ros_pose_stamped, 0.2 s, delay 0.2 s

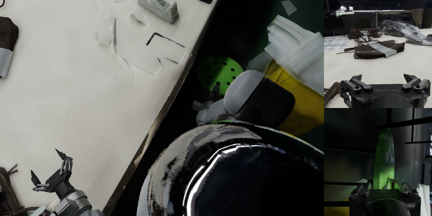R 111 -554 -290, 21 -84 -50, 12 -49 87, 37. L 422 227 172, 95 -13 -28, -14 -99 -2, 102. Camera 76 12 1013, 15 -20 -97, -80 -60 0
right_pose: {position: {x: 0.1109, y: -0.5540, z: -0.2900}, orientation: {x: 0.860, y: 0.105, z: 0.060, w: 0.496}}
right_gripper: {position: 0.0368}
left_pose: {position: {x: 0.4218, y: 0.2269, z: 0.1716}, orientation: {x: 0.797, y: -0.063, z: 0.600, w: 0.032}}
left_gripper: {position: 0.1018}

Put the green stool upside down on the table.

right_pose: {position: {x: 0.1193, y: -0.5646, z: -0.2703}, orientation: {x: 0.850, y: 0.107, z: 0.062, w: 0.511}}
right_gripper: {position: 0.0000}
